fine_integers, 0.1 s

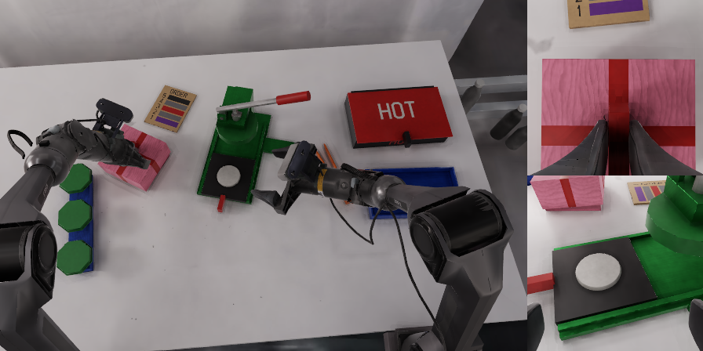R 368 -34 75, 42 78 -47, 88 -48 0, 95. L 443 258 76, 40 -19 -90, -50 -87 -3, 12. Camera -3 0 860, 42 -3 -91, -7 -100 0
36821,-3394,7451,-19919,-11800,-12018,9498,44304,25805,7614,28767,-7791,6838,1182

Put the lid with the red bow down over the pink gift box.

36846,-3403,7468,-19915,-11800,-12020,9596,44594,25797,6480,28862,-7848,5876,0
